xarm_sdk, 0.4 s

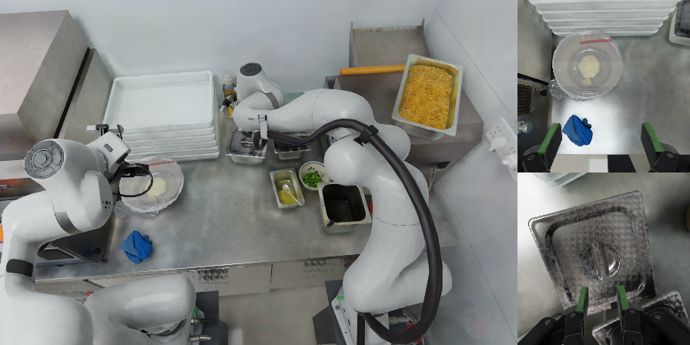R 657 12 167, 9 4 -100, 91 -40 7, 36. L 345 376 395, 47 1 -89, 0 -100 -1, 91. Camera -123 23 1099, 53 -3 -85, -8 -100 -2
right.set_servo_cartesian([656.5, 12.1, 166.9, 176.0, -4.0, 66.7])
right.set_gripper_position(341)
left.set_servo_cartesian([345.5, 376.3, 394.7, -179.5, -27.7, 0.0])
left.set_gripper_position(850)

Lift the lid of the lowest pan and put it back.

right.set_servo_cartesian([665.4, 26.0, 128.8, 180.2, -8.1, 79.2])
